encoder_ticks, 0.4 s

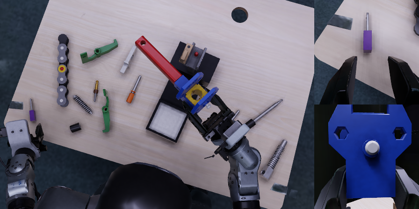R joints -18 -20 18 -4 37 -21 44, 271 -14 327, 43 81 40, 89 -46 -2, 40. L joints 23 21 25 8 -33 11 -9, 113 362 43, 65 32 -69, 45 -89 1, 34. Camera 112 11 1082, 16 5 -99, 32 -95 0
1838,1817,2250,1998,2465,1810,2551,40,2315,2284,2327,2134,1677,2168,1946,34

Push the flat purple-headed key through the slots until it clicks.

1838,1817,2250,1998,2465,1810,2551,0,2320,2286,2330,2149,1674,2168,1937,35
